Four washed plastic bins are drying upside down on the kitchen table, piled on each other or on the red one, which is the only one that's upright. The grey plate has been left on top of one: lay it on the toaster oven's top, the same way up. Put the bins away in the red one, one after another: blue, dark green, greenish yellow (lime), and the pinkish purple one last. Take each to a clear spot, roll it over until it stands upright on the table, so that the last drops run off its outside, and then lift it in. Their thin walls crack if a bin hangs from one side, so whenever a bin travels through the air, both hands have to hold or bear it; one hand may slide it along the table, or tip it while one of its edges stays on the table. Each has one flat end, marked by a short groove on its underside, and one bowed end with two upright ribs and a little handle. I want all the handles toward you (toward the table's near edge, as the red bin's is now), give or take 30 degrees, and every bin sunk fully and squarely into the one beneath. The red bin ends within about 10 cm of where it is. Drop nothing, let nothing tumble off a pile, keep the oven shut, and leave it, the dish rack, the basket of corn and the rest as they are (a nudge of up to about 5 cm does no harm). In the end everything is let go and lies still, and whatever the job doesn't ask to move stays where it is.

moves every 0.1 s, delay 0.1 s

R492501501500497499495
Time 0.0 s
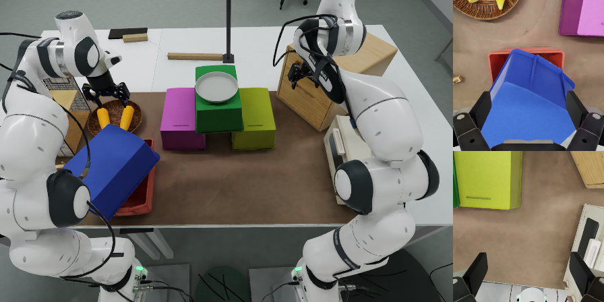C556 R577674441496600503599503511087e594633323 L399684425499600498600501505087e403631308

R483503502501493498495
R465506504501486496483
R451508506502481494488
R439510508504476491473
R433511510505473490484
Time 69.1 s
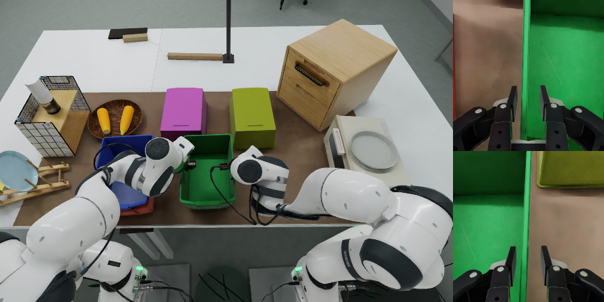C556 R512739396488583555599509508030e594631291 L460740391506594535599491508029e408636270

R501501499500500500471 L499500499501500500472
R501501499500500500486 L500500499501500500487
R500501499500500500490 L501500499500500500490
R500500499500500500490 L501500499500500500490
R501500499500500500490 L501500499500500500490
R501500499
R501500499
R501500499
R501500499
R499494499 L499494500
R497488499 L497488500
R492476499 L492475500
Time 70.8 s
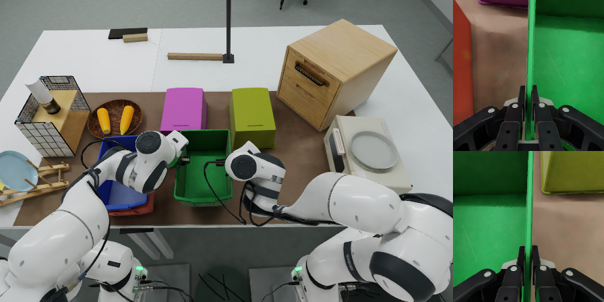C556 R507727394490583555599508506010e597632287 L455727390505593535599492506010e404639261

R464435506 L465434505
R459436506 L460434506e492510484
R452438507 L452436506e493508487
R445442507e480495533 L445438506
R437448507497499500490e473494543 L437443506
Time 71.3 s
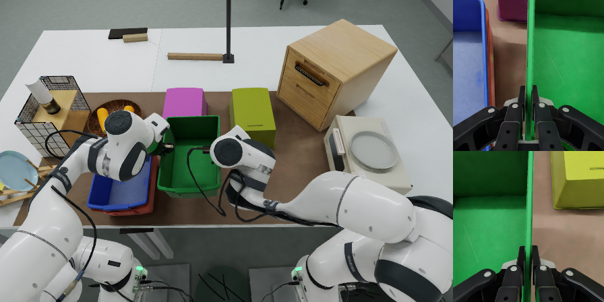C556 R496704393490581557599508506010e597632286 L444705389508593536599489505010e400645252

R431453508496499500490 L431448506499498503490
R426461508497499500490 L425455506500498503490
R422467508497499500490 L421461506500497503490
R419476507497499500490 L419470504500497503490
R417484506497498500490 L417477502500497503490
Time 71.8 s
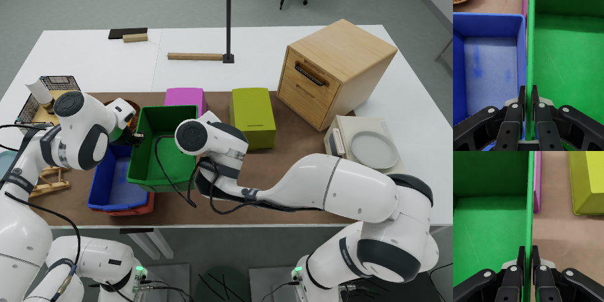C556 R474687391490582557599508506010e587631298 L422689387509593535599489505010e397649247

R417493504497499500490 L416486500500497503490
R417499502497499501490 L416493499500497503490
R419506500497499501490 L418500497500498503490
R421511499496499500490 L420505496500498503490
R428515498496500500490 L427509496500498503490
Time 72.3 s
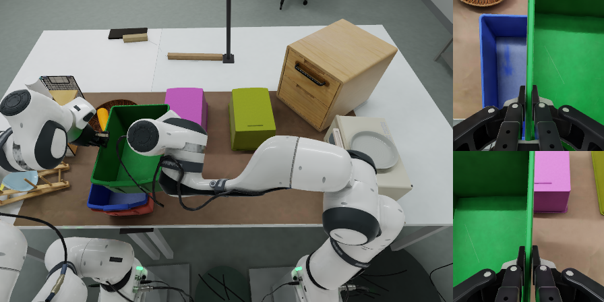C556 R448685388489582557599508507010e571636316 L397687384509593535599488505010e397651244

R433518497497500500490 L432511496500498503490
R446516499497500500490 L445510497501498503490
R457514501 L456507499501498503490
R471509504 L470503502501498503490
R481506506 L479499504502498504490
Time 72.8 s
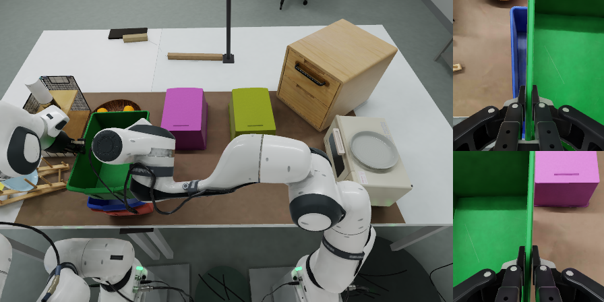C556 R430690384490582556599508507010e555645324 L379691380510594534599488505010e397653242

R487504507 L485497506502498504490
R489503508 L488497506502498503490
R490503508 L489497506502498503490
R490504508 L489497506501498503490
R491504507 L490498505501498503490
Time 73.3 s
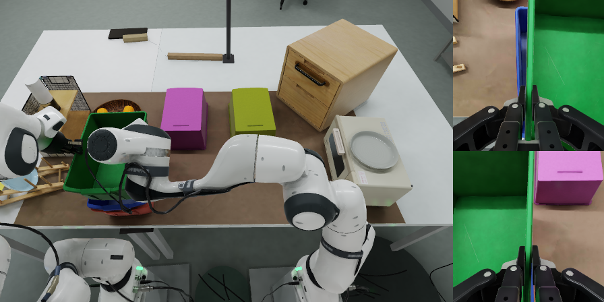C556 R428690384490583555599508506010e552647325 L377691380508594534599489505010e397653242

R494503506 L492499504
R497502504 L496499503
R499501503 L498500503
L500499502
hold
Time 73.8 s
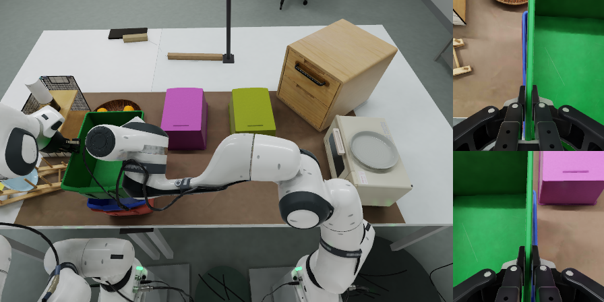C556 R426691386489583554599509506010e550649327 L374691381506593536599491507010e398653243

R502499499
R502499499 L501498500
R502499499 L501498500
R502499499
R502499499
R502499499
R501499498
R501499498
R501500498
R501500498
R501500499
hold
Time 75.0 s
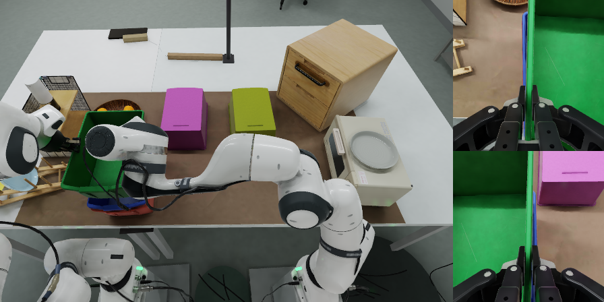C556 R426691386489583554599508506010e550649327 L374691382505593535599492506010e398652243

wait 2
R501505501500498500490 L501506498500498499490
R501510503500496500490 L501510496500495499490
R501521504500496500490 L501522497500495499490
R501532505500496501490 L501531499501496499490
R502545506 L501544503502497500490
R502553507 L501553506503498500490
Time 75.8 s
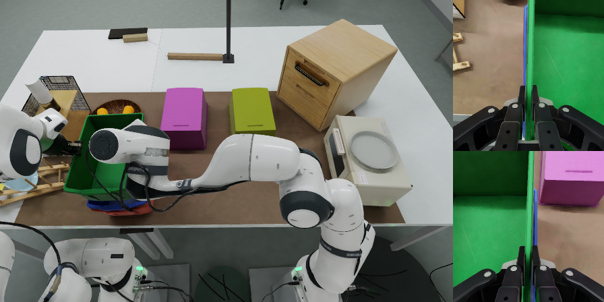C556 R426696387488583554599507510010e551649327 L374696381505594533599491509010e399652243

R502558507 L501557507503498500490
R501559506 L500558507503499500490
R500553505 L499552506503499501490
R499547504 L498545506504500501490
R498537503 L497535505504500501490
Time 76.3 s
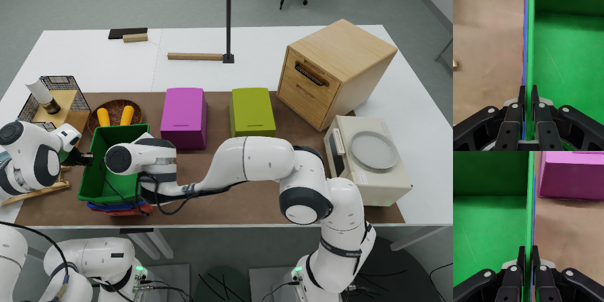C556 R427715389488583554599506512010e552649329 L375716382506595532599490511010e399651244

R497530502 L496527505504500501490
R497522501499502502490 L496520504504500501490
R497517501499502502490 L496515504504500501490
R497514501499502503490 L496511504504500501490
R497512501499501503490 L496509504504500502490
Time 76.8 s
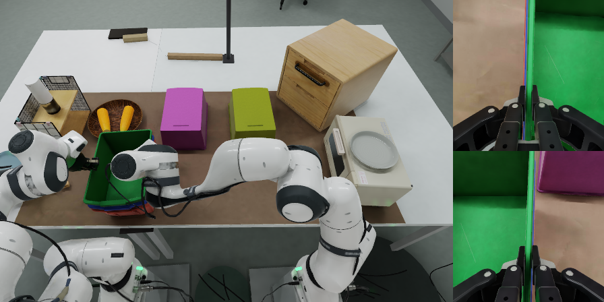C556 R427724390489583554599506512010e551650331 L375724383506594532599490511010e399650245

R497510501499501503490 L496507503504500502490
R497509501499501503490 L496507503504500502490
R497507501499502503524 L496505503504500502523
R497507501499502503524 L496505503504500501523
R497506501499502503524 L496504503503500501523
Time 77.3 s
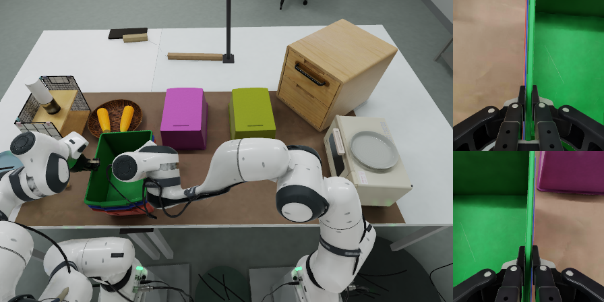C556 R427725390488583554599506512015e551650331 L375725383506594533599490511015e399650245

R497506501499502503514 L497506500502500501514
R497506501 L498507498
R498505502 L499507498
R499504502 L500504498
R499502501 L500502498
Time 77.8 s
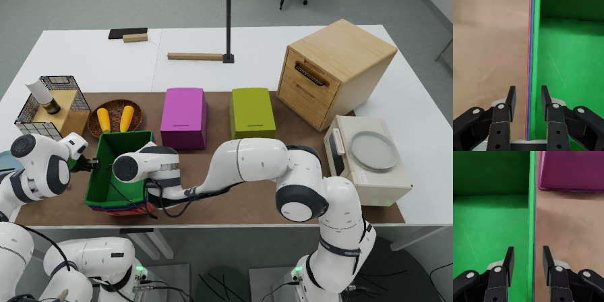C556 R426726390487583554599508510034e551651331 L374726384505594535599491511033e399650245

hold
hold
hold
hold
hold
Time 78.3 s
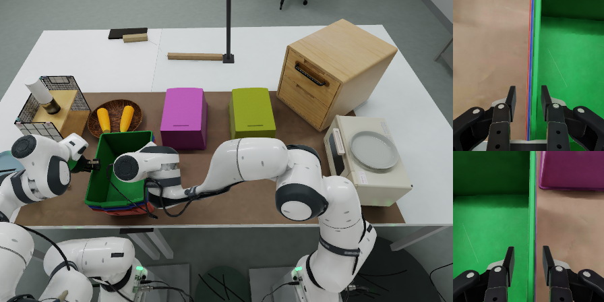C556 R426727390487583554599509510034e551651332 L374727384504594535599491511033e399650245

hold
hold
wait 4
R501491499501500500500 L500495499
R502483497502499501500 L499490497
R508466494502500502500 L499480496
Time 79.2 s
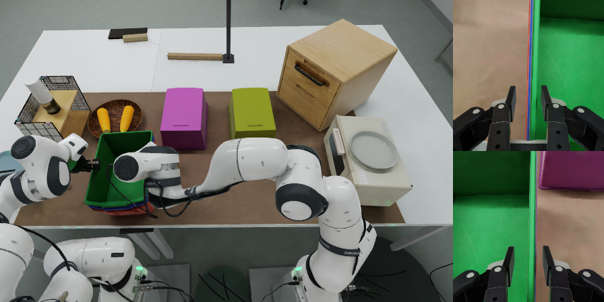C556 R426726390487583554599509510034e551650331 L374726384504593536599491511033e399651244

R515450492503500503500 L500470495
R530441494503503503500 L506462498497498499500
R545438495502505503500 L513457502496497499500
R567448503500509501500 L528459514493493497500
R583458511499512499500 L542463524490490495500
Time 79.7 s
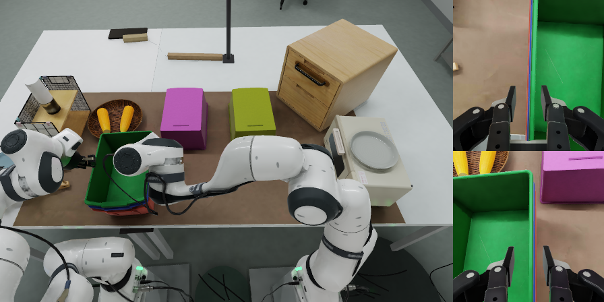C556 R430708390483580557598516508034e558644327 L374716383504593536599492512033e400652243

R601473522496516498500 L558471538487487493500
R612484530495518498500 L569479549484486492500
R621494538492521500492 L581487560482483491492
R625500541490523502492 L590493568480482491492
R624505542488525507484 L598499574480480490485
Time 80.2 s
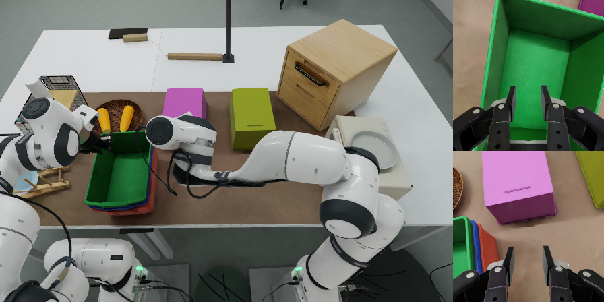C556 R464698404496583556598515484030e575635317 L393706394505596527595487528029e400643257

R621508542487526511492 L605503578480479490492
R616512542485526515485 L610508580481478489486
R612514541484527517492 L614511580482478488492
R608517542483527520486 L616516579482477487487
R604519543484527521493 L617519578482476487493
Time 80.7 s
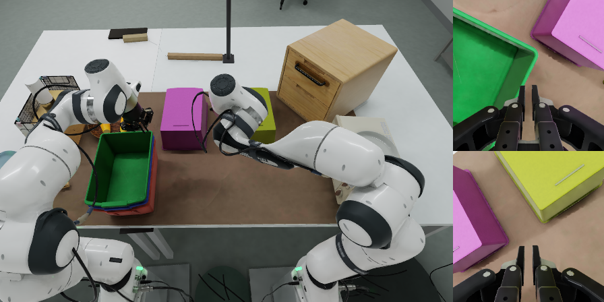C556 R510702425503592539582520446011e587631310 L428707419512599512583483553011e404632292

R601524546485527521490 L616524577482475487490
R598527548486527521500 L615528575483475487500
R590533551488526520500 L611534572483475486500
R583538556489524519500 L608538569483474486500
R568544560490521517500 L600544565482473486500
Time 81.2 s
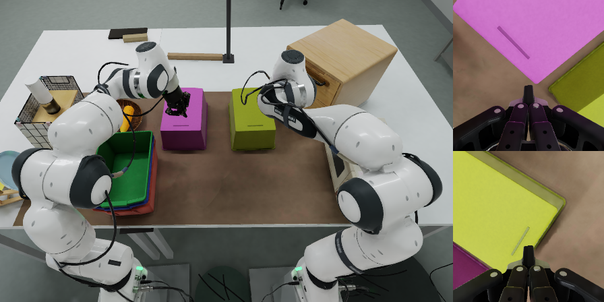C556 R552712444492597522550523416001e592632316 L464715445524597503561483578000e411637328

R557548565491519515500 L593549562482473486500
R537554567493515512500 L582555556482473486499
R522559568494511510500 L574560552482473486499
R505560564496507508500 L562559545483475487499
R494558560497504507500 L554557541484476487499
